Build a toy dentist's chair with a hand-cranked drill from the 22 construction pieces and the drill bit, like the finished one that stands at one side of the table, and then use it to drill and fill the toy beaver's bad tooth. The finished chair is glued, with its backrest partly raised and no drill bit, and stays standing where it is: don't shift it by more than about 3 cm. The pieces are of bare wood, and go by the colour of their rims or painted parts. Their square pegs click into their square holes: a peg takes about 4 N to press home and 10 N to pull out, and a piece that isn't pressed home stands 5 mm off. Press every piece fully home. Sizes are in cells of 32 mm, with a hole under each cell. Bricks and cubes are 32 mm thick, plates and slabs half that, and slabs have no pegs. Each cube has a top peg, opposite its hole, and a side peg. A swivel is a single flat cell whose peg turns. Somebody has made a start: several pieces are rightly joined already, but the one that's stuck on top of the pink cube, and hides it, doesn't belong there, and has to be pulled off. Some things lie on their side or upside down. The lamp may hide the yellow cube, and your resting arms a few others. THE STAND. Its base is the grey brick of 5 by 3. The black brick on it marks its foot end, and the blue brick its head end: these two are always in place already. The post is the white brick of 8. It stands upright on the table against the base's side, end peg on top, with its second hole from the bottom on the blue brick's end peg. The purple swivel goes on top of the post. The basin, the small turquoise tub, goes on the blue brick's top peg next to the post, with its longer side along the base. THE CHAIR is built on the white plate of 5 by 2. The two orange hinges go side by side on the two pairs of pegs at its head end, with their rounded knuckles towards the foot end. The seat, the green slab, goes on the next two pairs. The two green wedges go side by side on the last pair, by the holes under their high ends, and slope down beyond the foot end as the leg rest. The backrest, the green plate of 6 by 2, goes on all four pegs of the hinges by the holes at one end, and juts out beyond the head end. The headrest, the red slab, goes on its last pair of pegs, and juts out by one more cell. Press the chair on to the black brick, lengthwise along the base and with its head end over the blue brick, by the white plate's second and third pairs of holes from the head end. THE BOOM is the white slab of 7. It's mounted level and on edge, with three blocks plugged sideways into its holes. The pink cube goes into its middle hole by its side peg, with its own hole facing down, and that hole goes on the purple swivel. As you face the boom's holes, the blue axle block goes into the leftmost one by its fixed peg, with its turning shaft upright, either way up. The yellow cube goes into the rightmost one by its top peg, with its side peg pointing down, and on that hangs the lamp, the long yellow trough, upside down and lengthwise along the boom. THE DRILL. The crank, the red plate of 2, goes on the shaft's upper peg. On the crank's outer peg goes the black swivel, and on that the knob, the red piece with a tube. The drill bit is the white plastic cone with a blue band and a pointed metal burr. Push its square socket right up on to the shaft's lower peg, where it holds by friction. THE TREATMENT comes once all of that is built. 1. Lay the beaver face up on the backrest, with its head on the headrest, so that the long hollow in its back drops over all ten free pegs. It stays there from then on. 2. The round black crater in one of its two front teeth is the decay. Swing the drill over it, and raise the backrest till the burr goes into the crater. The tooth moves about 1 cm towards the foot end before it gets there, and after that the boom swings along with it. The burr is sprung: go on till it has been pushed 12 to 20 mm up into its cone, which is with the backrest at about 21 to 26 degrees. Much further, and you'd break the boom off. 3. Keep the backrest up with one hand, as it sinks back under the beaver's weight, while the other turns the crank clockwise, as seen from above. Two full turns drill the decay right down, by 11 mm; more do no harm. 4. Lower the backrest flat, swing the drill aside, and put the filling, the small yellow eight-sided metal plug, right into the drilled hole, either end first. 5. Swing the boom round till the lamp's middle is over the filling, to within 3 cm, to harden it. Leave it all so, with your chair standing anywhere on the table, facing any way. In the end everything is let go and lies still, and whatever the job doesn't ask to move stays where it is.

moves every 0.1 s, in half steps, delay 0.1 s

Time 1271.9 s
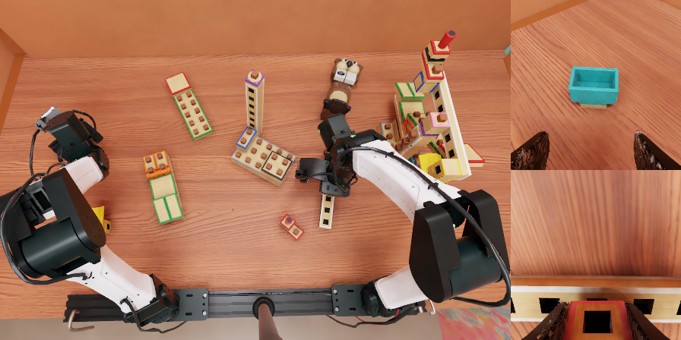C570 R550693310501600500516500599030 L373682345434551554563500578057

hold
R502500498498502498490
R504504499
R505506497
R505508493496498497490
R505506495496500497490
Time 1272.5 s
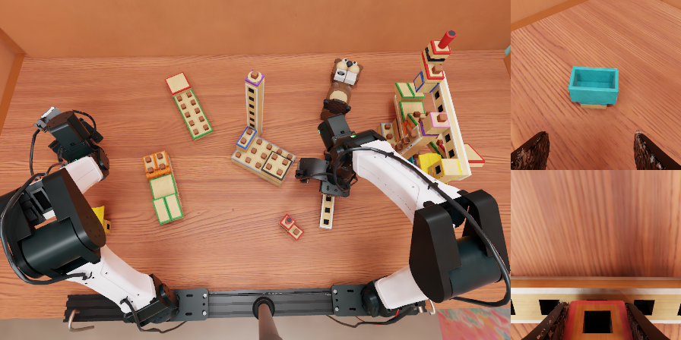C570 R551693310501600500517500599030 L373682345434551554563500578057

R506504499499504496490
R502506500500504498490
R498506502500502502490
R496506499497498504490
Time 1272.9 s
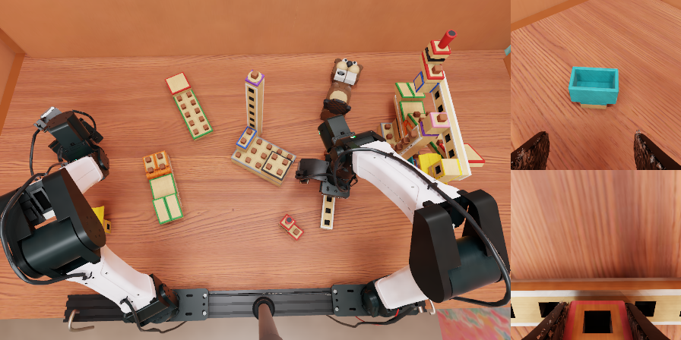C570 R551693310502600500518500598030 L373682345434551554563500578057

R496504497498496502490
R498504498
R502504498498498498490
R500502500
R500502502
hold
R501500504
R501500504
R501502504
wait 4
R499498504
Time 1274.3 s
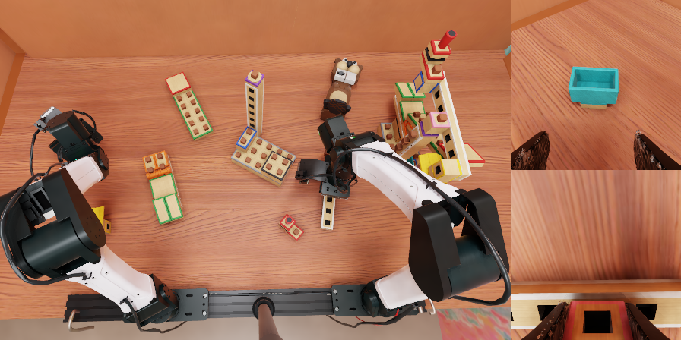C570 R551694309502600500518500598030 L373682345434551554563500578057

R499498506
R499498506
R499498504
R500500500500500500490
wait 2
R500500500498500500528
R500500498498500500528
R500500502500500500523
hold
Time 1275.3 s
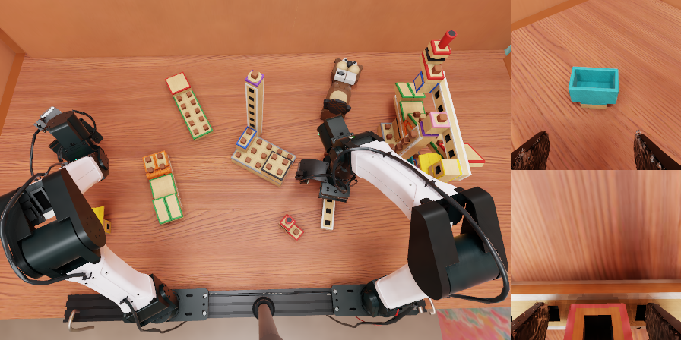C570 R551694309503600499518500598057 L373682345434551554563500578057

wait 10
R498480502
R498462502
R497448504
R497440507506500503500
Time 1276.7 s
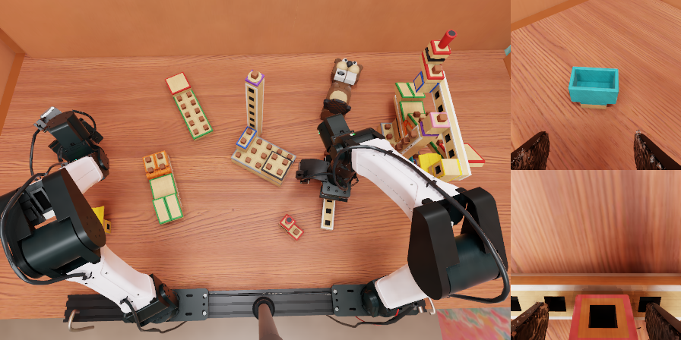C570 R551692308504600496518503598057 L373682345434551554563500578057

R496452509507500503500
R496470509507500503500
R500484502506500503460
R502488498504500501460
